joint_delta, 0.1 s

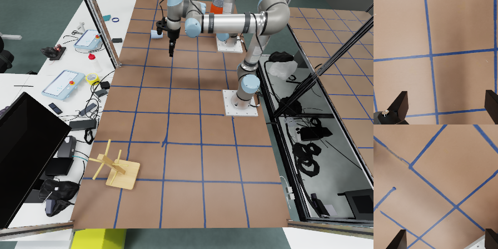R joints 50 -82 83 -76 -86 6, 468 -566 314, -14 20 -97, -73 -68 -4, 88. L joints -93 -93 -91 -80 90 0, 532 211 317, 9 -1 -100, -7 -100 0, 89. Camera 464 1126 1010, -4 -48 -88, -100 -1 5

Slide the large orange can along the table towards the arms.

R345525491555517510500
